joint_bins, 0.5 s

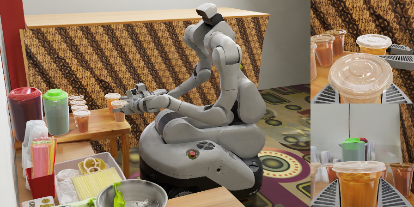R joints -87 -21 18 -82 37 39 41, 416 -389 168, 96 26 6, 26 -97 0, 70. L joints 56 3 35 -111 15 33 -38, 409 -262 163, 36 -86 -37, -92 -39 0, 80. Base. Camera 725 1669 908, -25 -91 -34, -96 27 0

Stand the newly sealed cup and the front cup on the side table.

137 131 126 146 128 137 136 144 129 128 128 137 128 118 130 163 128 128 128
